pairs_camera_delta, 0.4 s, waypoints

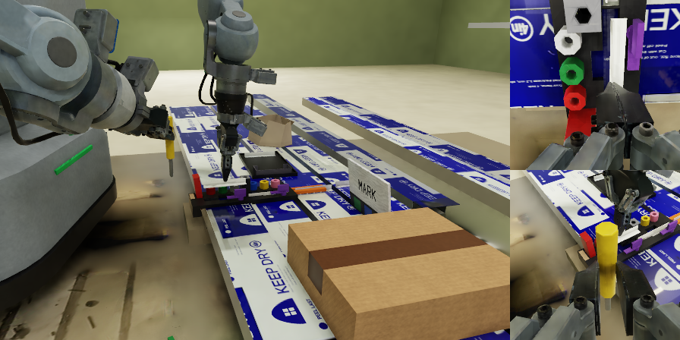R -146 -56 657, 22 18 96, 97 9 -24, 13. L -65 17 868, -9 95 31, 25 33 -91, 0. Camera 448, 0 -94 -34

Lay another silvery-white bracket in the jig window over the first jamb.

R: position x=+0 y=+0 z=+0 rotation rx=+0.1 ry=+0.5 rz=+0.1 grip=-13 | L: position x=-1 y=+11 z=+3 rotation rx=-0.3 ry=-0.4 rz=+0.2 grip=-1
